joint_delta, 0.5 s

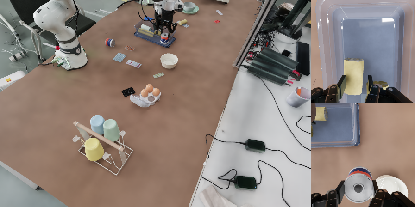R joints 4 23 37 -111 -18 128 -36, 472 -142 157, 0 0 -100, 100 -4 0, 53. L joints -33 30 -23 -115 19 141 -66, 339 31 49, -1 0 -100, -4 -100 0, 43. Camera 884 -1138 848, -24 54 -81, 89 46 4

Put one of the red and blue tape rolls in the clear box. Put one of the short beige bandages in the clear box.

R500500500500499500500460 L516440477506463438485522
